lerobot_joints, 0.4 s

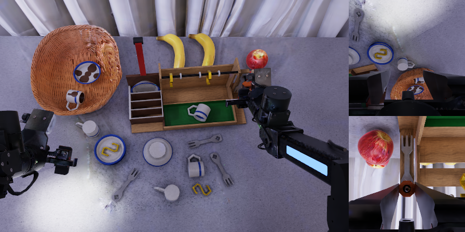R joints 0 116 58 28 1 -1, 528 -247 128, 87 1 -50, -1 100 0, 24. L joints 8 88 67 -48 5 21, 341 289 200, 35 -2 -94, 22 97 7, 62. Camera 156 18 804, 40 -5 -92, -9 -100 1
{"right_j1.pos": 0.2, "right_j2.pos": 115.7, "right_j3.pos": 58.3, "right_j4.pos": 28.0, "right_j5.pos": 1.0, "right_j6.pos": -1.0, "right_grip.pos": 28, "left_j1.pos": 7.6, "left_j2.pos": 88.1, "left_j3.pos": 66.8, "left_j4.pos": -48.5, "left_j5.pos": 4.6, "left_j6.pos": 21.4, "left_grip.pos": 74}

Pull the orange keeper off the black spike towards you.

{"right_j1.pos": 0.3, "right_j2.pos": 113.7, "right_j3.pos": 55.2, "right_j4.pos": 28.8, "right_j5.pos": 1.3, "right_j6.pos": -1.0, "right_grip.pos": 0, "left_j1.pos": 7.6, "left_j2.pos": 88.1, "left_j3.pos": 66.8, "left_j4.pos": -48.5, "left_j5.pos": 4.6, "left_j6.pos": 21.4, "left_grip.pos": 75}
